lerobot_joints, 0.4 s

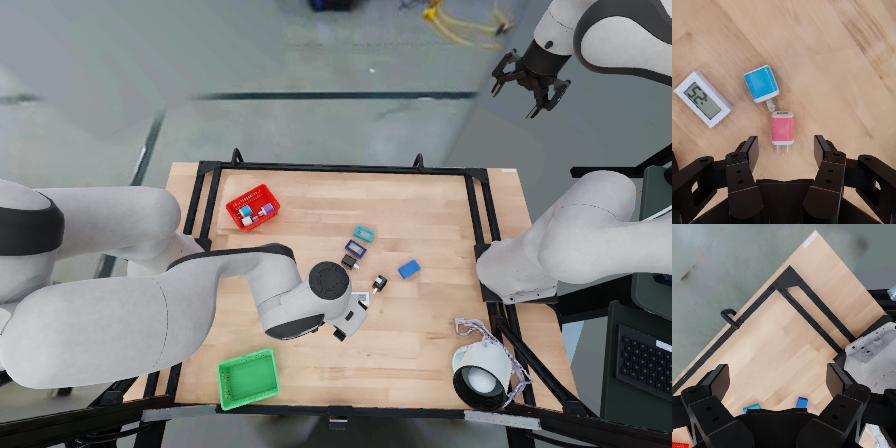R joints -37 -53 -27 -149 -22 99 38, 296 -375 397, 0 0 -100, -70 -71 0, 85. L joints -87 32 62 -143 -57 144 17, -130 41 78, -2 2 -100, -78 62 2, 51. Camera -258 30 930, 41 -1 -91, 2 -100 2
{"right_j1.pos": -37.5, "right_j2.pos": -53.0, "right_j3.pos": -27.0, "right_j4.pos": -149.1, "right_j5.pos": -21.8, "right_j6.pos": 98.6, "right_j7.pos": 38.4, "right_grip.pos": 100, "left_j1.pos": -86.8, "left_j2.pos": 32.1, "left_j3.pos": 62.0, "left_j4.pos": -143.2, "left_j5.pos": -57.5, "left_j6.pos": 144.3, "left_j7.pos": 17.0, "left_grip.pos": 60}

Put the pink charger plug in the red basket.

{"right_j1.pos": -37.5, "right_j2.pos": -53.0, "right_j3.pos": -27.0, "right_j4.pos": -149.1, "right_j5.pos": -21.8, "right_j6.pos": 98.6, "right_j7.pos": 38.4, "right_grip.pos": 100, "left_j1.pos": -86.7, "left_j2.pos": 33.0, "left_j3.pos": 61.4, "left_j4.pos": -142.9, "left_j5.pos": -57.8, "left_j6.pos": 145.8, "left_j7.pos": 16.8, "left_grip.pos": 60}
